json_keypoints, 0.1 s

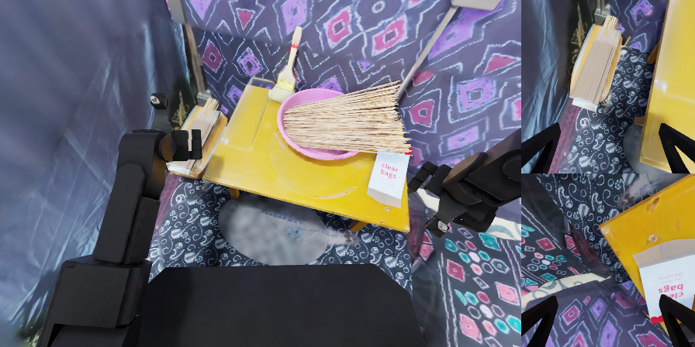R 413 -365 326, 13 -12 -98, 70 71 0, 99. L 579 226 342, 66 0 -75, -1 -100 0, 99. Base. Camera 218 26 805, 50 -1 -86, -2 -100 0
{"right": {"points": [397.4, -350.6, 444.6, 370.8, -407.9, 326.4, 454.5, -323.0, 326.5]}, "left": {"points": [499.3, 225.8, 431.5, 578.7, 166.0, 341.7, 579.5, 285.0, 342.0]}, "base": [0.0, 0.0, 0.000]}

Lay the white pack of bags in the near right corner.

{"right": {"points": [397.5, -350.6, 444.5, 370.6, -408.0, 326.3, 454.7, -322.7, 326.4]}, "left": {"points": [499.5, 225.7, 431.5, 578.8, 165.5, 341.6, 579.6, 285.5, 342.0]}, "base": [-1.6, -4.8, 0.020]}
